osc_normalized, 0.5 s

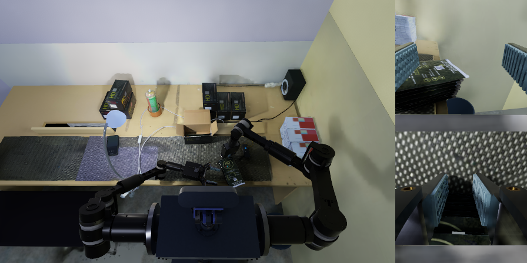R 493 -145 23, 9 3 -100, 40 -92 0, 27. L 319 -78 124, -24 -97 1, -96 24 15, 82. Camera -106 18 1300, 53 2 -85, 1 -100 -2

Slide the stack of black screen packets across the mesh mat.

[-0.133, -0.042, -0.001, -0.001, 0.003, 0.034, 0.35, -0.113, -0.033, -0.022, 0.021, 0.349, 0.073, -1.00]
